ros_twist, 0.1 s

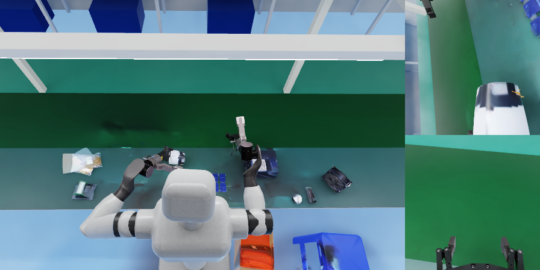R 569 -241 125, 80 8 -59, 11 -99 1, 71. L 466 125 114, 69 -45 -57, -57 16 -81, 5. Camera -193 -18 1322, 53 -2 -85, -2 -100 2

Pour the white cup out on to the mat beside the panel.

right_twist: {linear: {x: 0.000, y: 0.000, z: 0.000}, angular: {x: 0.00, y: 0.00, z: 0.00}}
right_gripper: {position: 0.071}
left_twist: {linear: {x: 0.023, y: -0.027, z: -0.012}, angular: {x: -0.44, y: 0.28, z: 0.52}}
left_gripper: {position: 0.000}
